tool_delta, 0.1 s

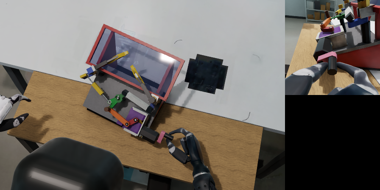R 83 1221 409, -84 26 48, 47 -13 88, 14, tips 1 93 167, 1 131 180, -12 97 120, -32 101 120, -51 103 119. L -346 1101 457, 64 69 34, 18 -57 80, 36, tips -13 106 157, -14 164 162, 5 116 106, 20 117 104, 41 119 105. Camera 1315, 0 91 41, 100 0 0

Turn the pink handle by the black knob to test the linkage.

R510494501500501500486t500500500 L498502500499500500504t500500500i500500500m500500500
